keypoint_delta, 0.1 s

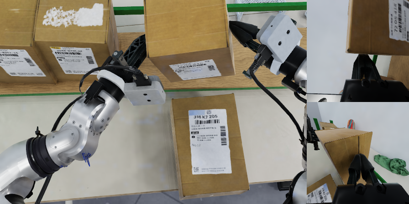R 131 617 325, -75 18 63, 60 -22 77, 0. L -11 646 316, 54 2 84, 27 94 -19, 0. Camera 912, 0 95 30, 100 0 0

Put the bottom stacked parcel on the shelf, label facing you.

R488526528496502494495503495 L520511523496488503497487500
